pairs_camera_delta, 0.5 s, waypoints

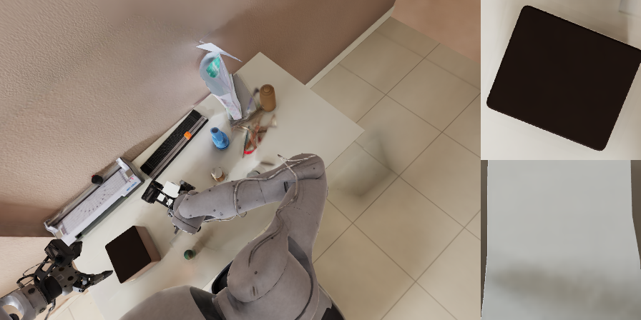R -230 140 858, -42 0 91, 46 -86 21, 119. L -425 291 701, 47 -31 83, 83 48 -29, 120. Camera 903, -15 -32 -94

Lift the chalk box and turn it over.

R: position x=+5 y=+9 z=+15 rotation rx=-0.4 ry=+0.4 rz=+0.1 grip=+1 | L: position x=+0 y=+0 z=+0 rotation rx=+0.0 ry=+0.1 rz=+0.0 grip=+1
